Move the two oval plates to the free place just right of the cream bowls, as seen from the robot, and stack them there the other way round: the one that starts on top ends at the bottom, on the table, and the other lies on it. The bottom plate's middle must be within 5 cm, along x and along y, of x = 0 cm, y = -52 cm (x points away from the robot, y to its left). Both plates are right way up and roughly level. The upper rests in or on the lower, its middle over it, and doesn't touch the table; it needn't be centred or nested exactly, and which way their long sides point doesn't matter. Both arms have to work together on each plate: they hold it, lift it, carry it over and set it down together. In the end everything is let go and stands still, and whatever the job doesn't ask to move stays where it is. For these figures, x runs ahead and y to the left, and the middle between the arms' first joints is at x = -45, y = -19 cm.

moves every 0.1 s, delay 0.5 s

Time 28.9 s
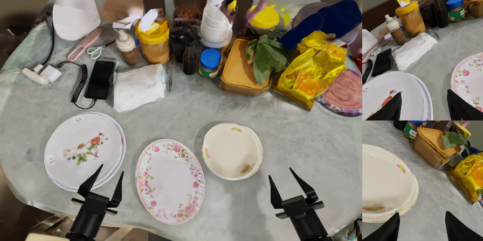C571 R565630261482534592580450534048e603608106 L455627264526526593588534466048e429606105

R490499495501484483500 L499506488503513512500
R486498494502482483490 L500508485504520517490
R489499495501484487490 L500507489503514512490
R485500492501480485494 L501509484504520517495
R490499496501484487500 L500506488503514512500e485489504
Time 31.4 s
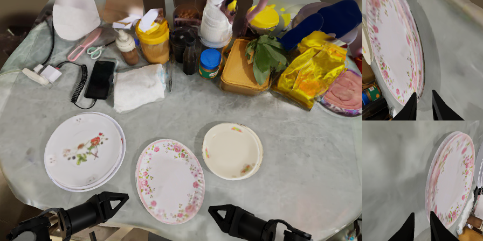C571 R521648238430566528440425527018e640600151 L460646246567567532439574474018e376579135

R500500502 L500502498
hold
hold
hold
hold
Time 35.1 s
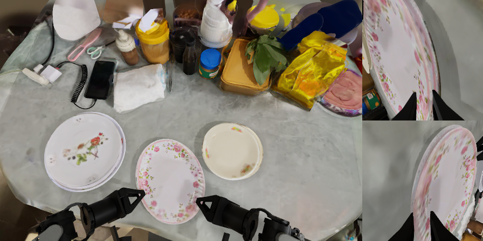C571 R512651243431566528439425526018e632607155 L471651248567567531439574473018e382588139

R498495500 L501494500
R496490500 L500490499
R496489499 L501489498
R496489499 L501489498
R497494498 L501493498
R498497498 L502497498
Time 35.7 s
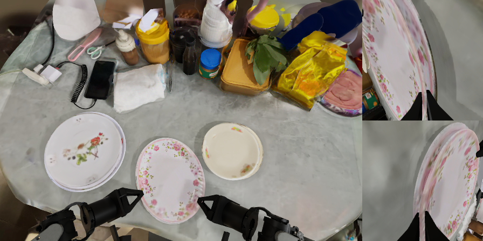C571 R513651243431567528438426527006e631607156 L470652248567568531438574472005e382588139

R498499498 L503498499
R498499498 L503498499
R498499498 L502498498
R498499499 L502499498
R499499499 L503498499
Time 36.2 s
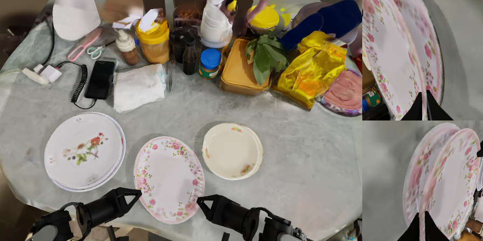C571 R512648244432567528438426527006e631607156 L470648248566568531438573472005e381586139

L502498500
L502499499
L502499499
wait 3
R500493499 L501492500
R500485499 L501484500
R508478501 L509477501
R515475502 L517474502
R529483503 L531482504
R539492504 L541491505
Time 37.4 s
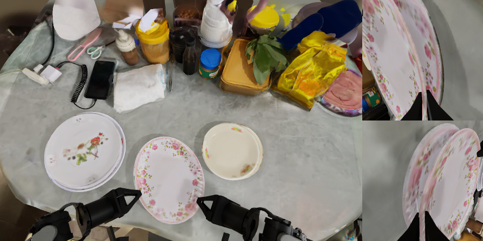C571 R512647243432567528438426527006e632607156 L470648248566568531438573472005e381586139

R545500503 L546498505
R545501503 L546498505
R544499504 L545497506
R544499504 L545497507
R545500504 L546498507
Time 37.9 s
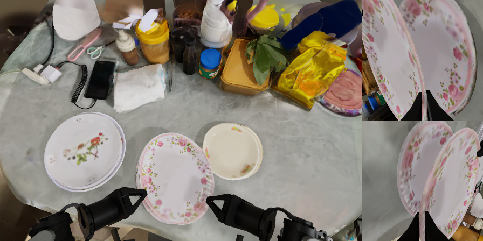C571 R522638245432567528438426526006e640600156 L480639249566568532439573471005e383589142

R545500505501500500495 L546498506
R545501504 L546499506
R545501503 L546499506501501500496
R545501504 L546499506
R545500504 L546499506
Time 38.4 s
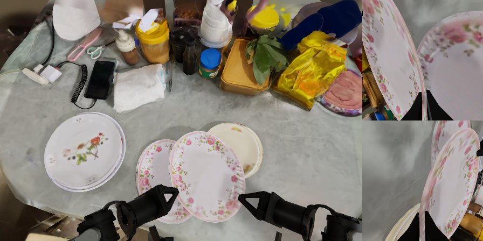C571 R542638246432568528438426526006e654586153 L499639250566568532439573471005e396602147

R545500504 L546499507
R545500503 L546499507
R545500503 L546499507
R545500503 L546498507
R545500503 L546499507
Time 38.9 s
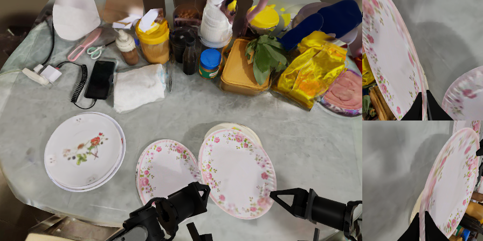C571 R565638248431567529438426525006e666566151 L523639251566568532438574472006e415615154

R545500504 L546499507
R545499504 L546499508
R545499504 L546498508
R545499505 L546499508e536505519
R544500505 L546499508e536503519
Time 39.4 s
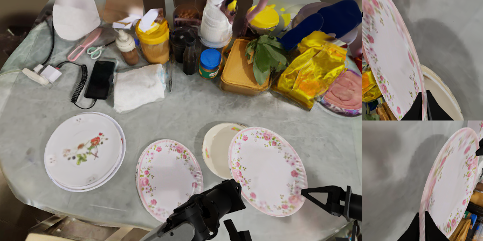C571 R585639249431567529438426525006e673548153 L542639253567568532439574472006e431622159

R541506506 L543507508
R540514505 L541514508
R529524503 L531524505
R519531502 L521532504
R507529502 L509530504
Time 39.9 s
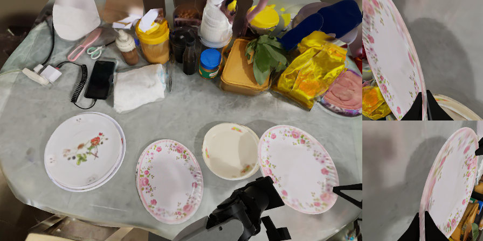C571 R607639251431567528438426526006e676533158 L564640254567567531439574471006e449626165

R502524501 L503525504
R499513503 L501513506
R499506503 L501507504
R499502502 L501504503
L501503502
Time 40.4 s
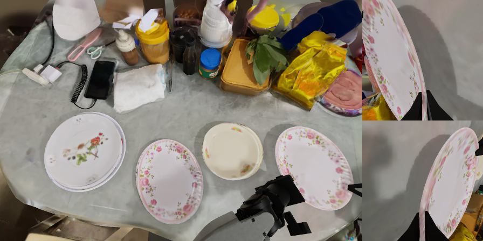C571 R622648251431567528438426526006e675540155 L580650255568567531439574472005e460626169

Re501497503 L501503502
Re501497503 L501503502
L501503502
L501501502
hold
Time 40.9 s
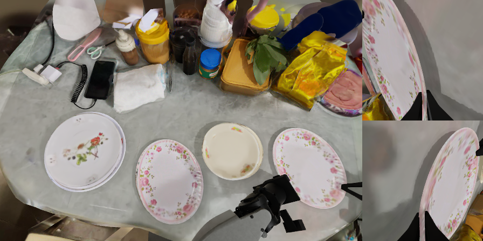C571 R623653252431567528438426526006e673549152 L580654256568567531439574472005e460626169

hold
hold
hold
hold
hold
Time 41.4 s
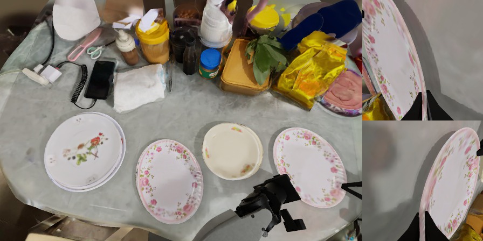C571 R623654252432567529438426526006e673549153 L581654256567567532439574473005e461626169

R499499499500500500514 L500500500500500500514
R499499499500500500509 L500500500500500500510
R500497500500500501507 L499499499500500500507
R509498503 L495499499
R512494501 L490497498
R516492499 L487495496
R522484498 L482487494
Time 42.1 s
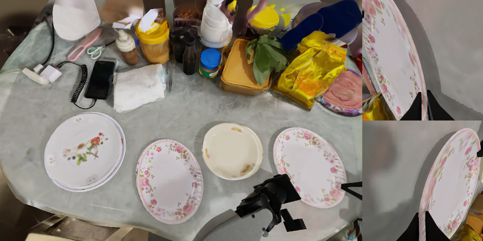C571 R622654252431567528438426525011e673548153 L581654256567567532439574473011e461626169

R525477499501501497500 L477485492
R513474498501500497500 L471481493
R500474498500500497500 L466481493
R482484497 L458492494
R474495498 L453503494
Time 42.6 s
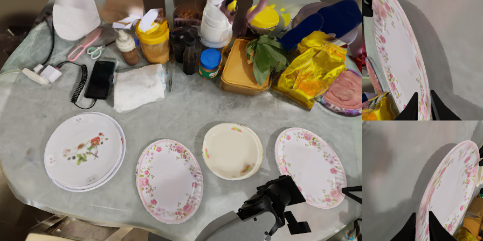C571 R622651249429565527440424525015e674543154 L581649255569566532440575474015e460626169

R468501497 L449509493
R466500498 L449510492499499503500
R467499500 L451508492
R467499502 L452506492
R467499501 L452506492
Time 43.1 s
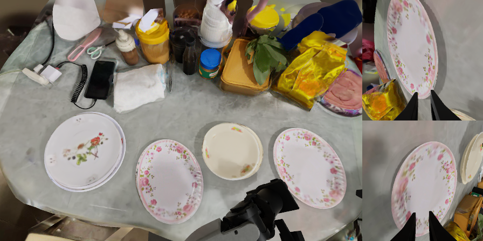C571 R620640247430566527438425525015e676525161 L568638253569565532441576474015e450626165

R466498502 L451508492
R467498502 L452507492
R467498503 L452506491
R467498503 L452506491e455479488
R466499502 L452506491e455476488
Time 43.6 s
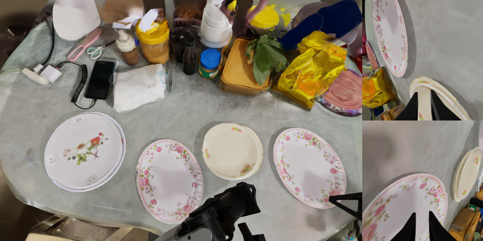C571 R601642244430567526438426525015e676532157 L547639251568565532441576473015e432622159

R466498503 L450506492499501503500
R466499502 L451506492
R466499502 L453506491
R466499503 L453506490
R467499503 L452506489
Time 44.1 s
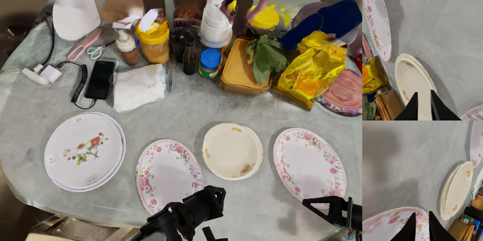C571 R582641242430567526438426525015e673547152 L526640249569565532441576473015e414615153

R467499503 L452505490
R466499503 L453506489
R466499503 L454505489
R466499503 L453505489
R467499503 L454505489
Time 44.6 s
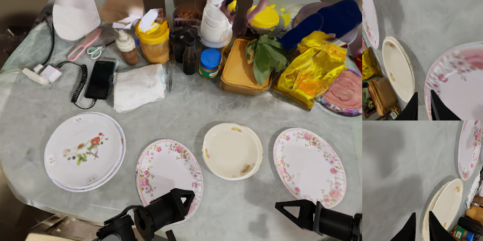C571 R561641240430566526439425525015e666566148 L503640247569565532441576473015e394601147

R467500503 L454506489498501503500
R466501502 L454506488498501503500
R466503503 L453509489498501503500
R466504503 L454511488498501502500
R473515506 L467522490498501502500
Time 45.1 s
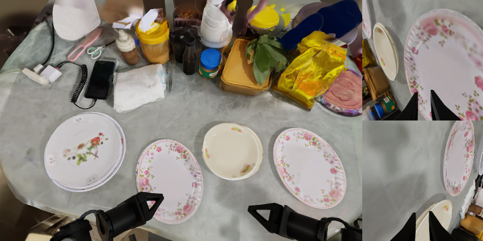C571 R543641238430566526439425525015e656583148 L482639245569565533441576473015e379584143

R480525507 L479532492498501503500
R489527510499503498500 L496528498
R492521510499502498500 L506516505
R496512510 L507504510
R499507510 L503501509
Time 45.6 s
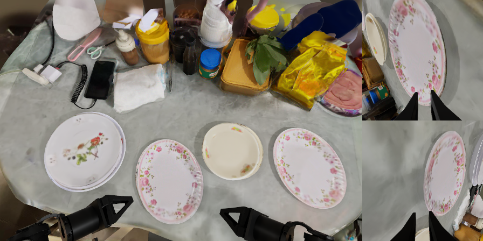C571 R524641236429565527439424524015e644597149 L462641243568566532440576473015e370570141

R503506507 L499501504
R506506505 L497502501
R506506504 L497502499
R506506504 L497502499
R506506504 L496502500
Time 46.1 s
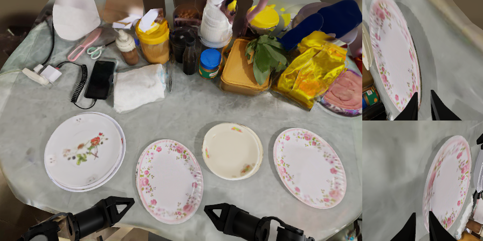C571 R518649238429565527440424525015e636604150 L464650243569566531440575472015e372574140

R506506504 L496502500
R505504503 L497501500
R503502502
R502501501
hold
hold
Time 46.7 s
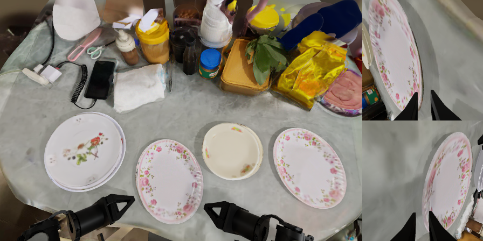C571 R518650239430566527439425525015e636604150 L464650244568566531440575473015e373575141

R498503502 L502502501
R496505504 L504504503
R493506506 L507505506
R490505505 L509504507
R491503503 L508502506
R494502502 L505501505
R496501500 L503501503
R498500500 L502500502
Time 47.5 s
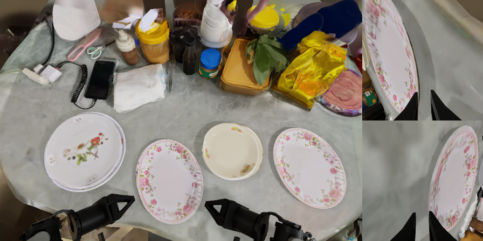C571 R518652241431567528438426526015e635605151 L464652244567568531438574473015e373576141

hold
hold
hold
hold
hold
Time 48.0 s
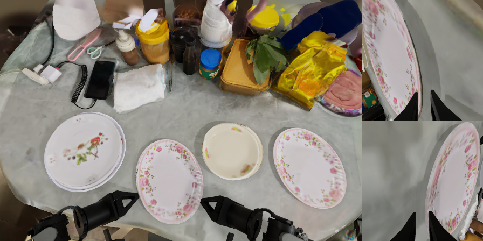C571 R516653242431567528438426526015e632607152 L466653246567567531438574473015e375580142

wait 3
R497500498 L502501500
R495501496 L504502501
R493502498 L505503502
R493503501 L505503504
R494503502 L505502504
R495502503 L505501504
R497501503 L503501503
R498501502 L501501502
R500501502500501500485 L500501501500500500486
R500501501500501500485 L500501500500500500486
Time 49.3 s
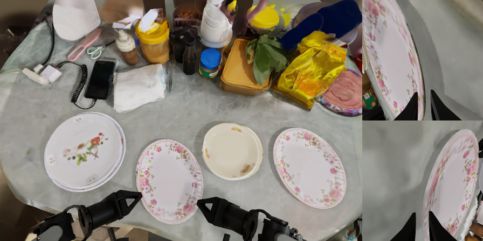C571 R513654241431567527438425526015e630608152 L469654246567567531439574472015e377582142

R500500501500500500494 L500500500500500500494
R500501500501500500494 L500500500500500500494
R501501501501500500494 L500500499500500500494
R499494500 L500493499
R498487499 L500487499
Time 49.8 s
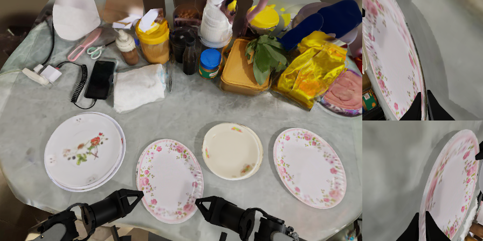C571 R512654242430566527439425526008e629609153 L470654247567567531439574473007e378584142

R498486499 L499485499
R498486500 L499484499
R499491500 L500490499
R500496500 L501495499
L502497499
L502497499
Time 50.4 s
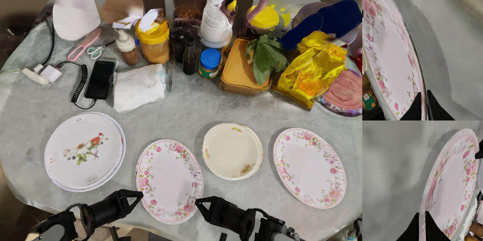C571 R511652242431567528439426526007e629609153 L470653247567568531438573472007e378583142

L502497499
L502498500
L501498500
L501498500
L501498500
hold
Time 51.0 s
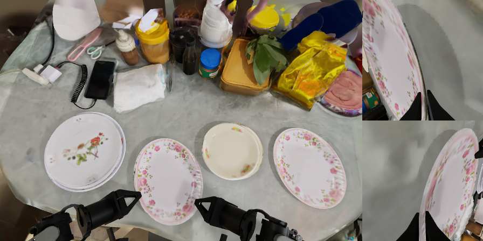C571 R511649242431566528439425526007e629609153 L469650247566568531438573472007e376581142

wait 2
R500493499 L501492500
R500486500 L501485500
R506478501 L508477501
R513474501 L515474501
R527482502 L528481503
R538492503 L539491505
R544500503 L545498505501500499494
R545502503 L546499506
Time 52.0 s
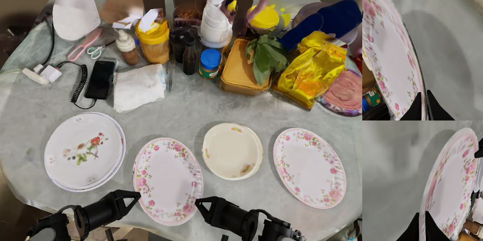C571 R511645243431566528439425526007e630608154 L469646247567568531438574472007e376580143

R545502503501500499494 L545499506
R545502504 L544497508502500500494
R545503503 L544498507
R545503503 L545499506501499501494
R546503504500500499494 L545499506
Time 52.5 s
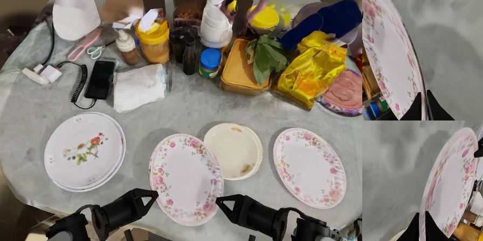C571 R529639244430566527439425525007e644597153 L487640248567567532439574472007e383590146

R546503504 L545499507
R545503503499499499494 L545500507500499500494
R546503504 L545500507
R546503504 L545500507
R545502503 L545499507501499500494
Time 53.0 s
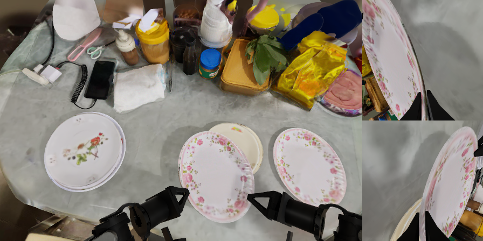C571 R550639246430566528439425524007e657580150 L509640249566567533439574472007e399605151

R545502503500499499494 L545500506
R545502503e513467502 L545500506
R545502504e511468503 L545500507
R545504503 L544500508500499501494
R546504502 L544501507
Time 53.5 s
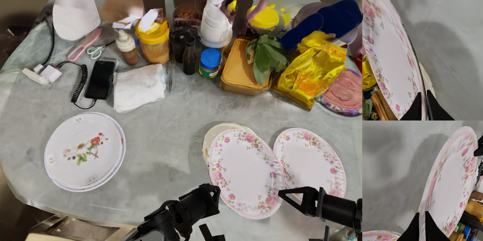C571 R570639248430566527438425523007e667565150 L528640251566567534439574472007e415616156

R546502503499499499494 L546500506
R545501505 L545499507500498500495
R545502505 L544499508
R544505504 L543503508
R544509504 L543507508
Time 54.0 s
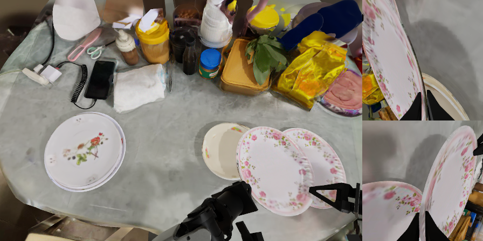C571 R593639250429565527439424522007e673547153 L552641252566567534440575471007e436623162

R537517504 L536515507
R530525503 L529522506
R516527501 L516524505
R507525501 L507523504
R501515502 L502514505
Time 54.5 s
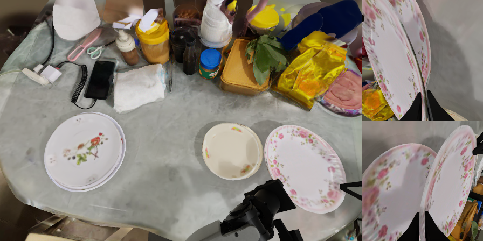C571 R615640252429566526438424522007e675538156 L573641253567566535441575470007e453626166

R500508502e498506502 L500508505
R499503501e501498504 L500503504
L501501504
L501501503
L499502503
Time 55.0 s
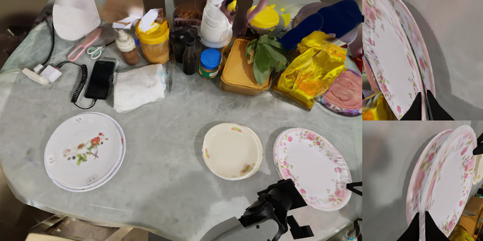C571 R623651253429566526438425522007e673548152 L581652253567566534441575470007e460626168

L500502503
L500502503
L500500502
hold
hold
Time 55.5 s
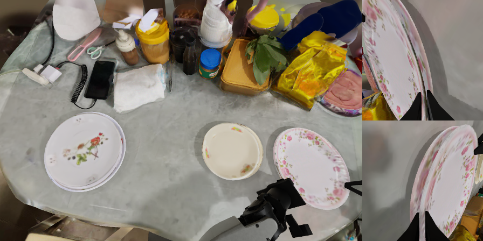C571 R623651253429566526438425522007e673549153 L582652254567566535441575471007e460626168

hold
R500499500500499500514 L499499501500499501514
R500498499500499500506 L500498501500499501507
R501496500 L499497500
R504496501 L497498498
R507494500 L495497495
R510492499e505479507 L492495493
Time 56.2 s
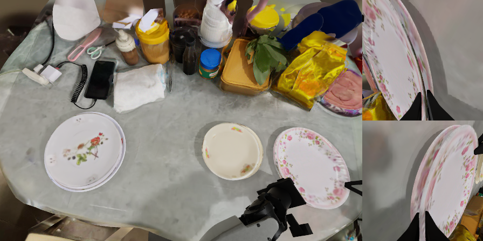C571 R624651253430566526437425522007e673549153 L582652254566566535441575470007e461626168

R515487498e507468510 L488490490
R519479501 L483488488
R519468507502502499508 L484483488499501500507
R518468503501501499508 L487480490499501500507
R514473499500500499515 L491479492499501500515
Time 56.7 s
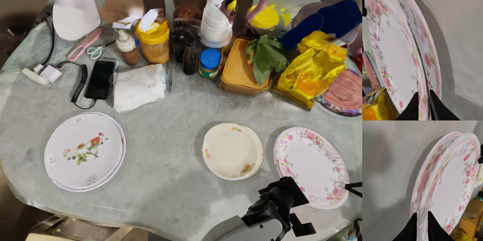C571 R623650251429566524437425521012e673545154 L582649255565566536441575470013e461626168

R513477499500501499511 L493480492499501500511
R508485502500501499513e499472512 L495491493499501500512e489499506
R506490502500501499508 L495496495499501500507
R505493501 L494498497
R505496500 L494499498
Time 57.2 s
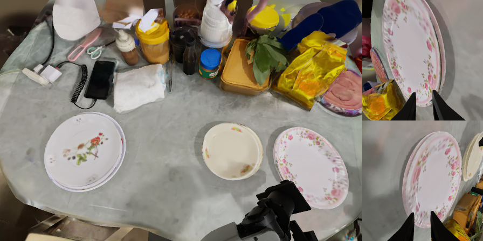C571 R629639250429566525437425520021e676527160 L576638252565566537441575471021e457626167

R505496505 L498501497
R504497505 L498504496
R504497505 L498504497
R504497505 L498504497
R503498505 L498504496
